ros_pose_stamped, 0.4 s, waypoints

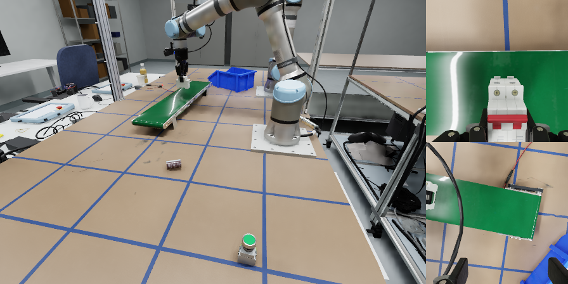R 495 -203 371, 10 -2 -100, 13 -99 3, 88. L 561 13 159, 0 0 -100, -7 -100 0, 38. Camera 128 1239 458, 17 -85 -49, -98 -20 0
right_pose: {position: {x: 0.4951, y: -0.2034, z: 0.3709}, orientation: {x: 0.996, y: 0.068, z: 0.047, w: 0.013}}
right_gripper: {position: 0.0876}
left_pose: {position: {x: 0.5609, y: 0.0133, z: 0.1586}, orientation: {x: 0.999, y: -0.033, z: -0.001, w: 0.002}}
left_gripper: {position: 0.0375}

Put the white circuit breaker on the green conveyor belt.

right_pose: {position: {x: 0.4951, y: -0.2034, z: 0.3710}, orientation: {x: 0.996, y: 0.068, z: 0.047, w: 0.013}}
left_pose: {position: {x: 0.5608, y: 0.0129, z: 0.1468}, orientation: {x: 0.999, y: -0.033, z: -0.002, w: 0.002}}
left_gripper: {position: 0.0004}
